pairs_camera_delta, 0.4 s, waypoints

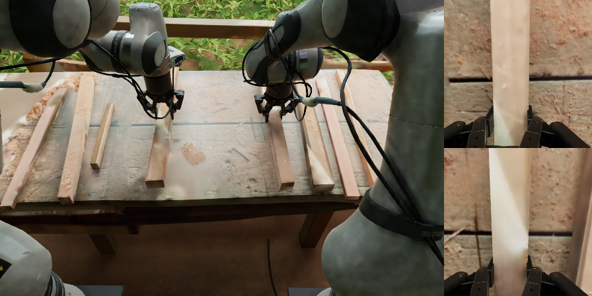R 167 -96 1073, -2 66 75, 100 -2 4, 42. L -181 -102 1043, 1 67 74, 100 -2 0, 45. Camera 797, 2 -66 -75

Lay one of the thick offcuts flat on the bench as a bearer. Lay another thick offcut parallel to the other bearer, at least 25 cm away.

R: position x=-1 y=-2 z=+3 rotation rx=-0.1 ry=+0.1 rz=-0.1 grip=-40 | L: position x=+5 y=+3 z=+12 rotation rx=+0.8 ry=-1.9 rz=+0.0 grip=-41
